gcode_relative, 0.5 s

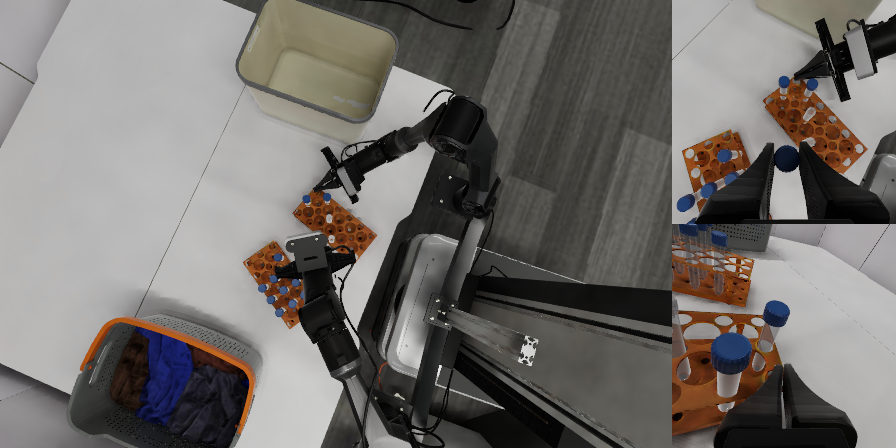R 384 -178 71, 62 67 -40, 78 -55 28, 0. L 324 -22 230, 33 -48 -82, -83 -56 0, 20. Camera 270 8 1033, 3 -12 -99, -92 -39 1

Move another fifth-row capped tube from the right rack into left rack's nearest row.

T1 G91 G1 X-0.1 Y0.2 Z0.0 A0.0 B0.0 C0.2 S0.0
T2 G91 G1 X-21.2 Y57.1 Z5.7 A0.0 B-0.1 C1.8 S8.0
